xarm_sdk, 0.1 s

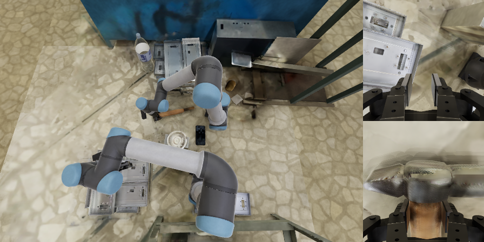R 415 -60 25, -23 -13 -96, 50 -86 0, 34. L 405 344 352, -28 -19 -94, -77 -54 34, 24. Camera 135 272 1173, 8 -28 -96, -96 -28 0
right.set_servo_cartesian([414.6, -60.3, 25.1, -179.8, 15.3, 30.2])
right.set_gripper_position(340)
left.set_servo_cartesian([404.6, 344.5, 352.5, 160.1, 0.0, -55.1])
left.set_gripper_position(241)

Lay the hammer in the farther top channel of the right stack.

right.set_servo_cartesian([416.3, -59.6, 28.1, -179.9, 14.8, 30.2])
right.set_gripper_position(4)
left.set_gripper_position(240)
